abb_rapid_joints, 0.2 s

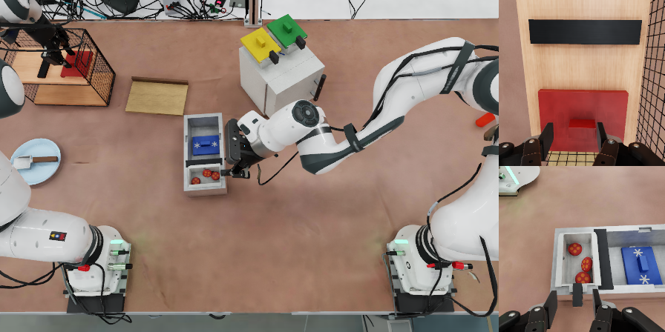R joints -7 52 71 -123 -73 158 16, 235 92 162, -5 56 -82, 100 7 -1, 44. L joints -8 23 23 -101 -16 119 -66, 618 653 199, -2 -11 -99, 100 -3 -2, 53. Camera -90 27 1044, 34 0 -94, 0 -100 0
T_ROB_R: MoveAbsJ [-6.9,51.6,70.7,-123.2,-73.4,157.9,16.2], vmax, fine, tool0;
T_ROB_R: g_MoveTo 44.1;
T_ROB_L: MoveAbsJ [-7.8,22.8,23.1,-101.1,-16.3,118.6,-65.6], vmax, fine, tool0;
T_ROB_L: g_MoveTo 53.1;

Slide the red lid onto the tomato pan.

T_ROB_R: g_MoveTo 44.3;
T_ROB_L: MoveAbsJ [-7.0,24.3,22.4,-100.5,-17.9,119.3,-63.5], vmax, fine, tool0;
T_ROB_L: g_MoveTo 53.5;
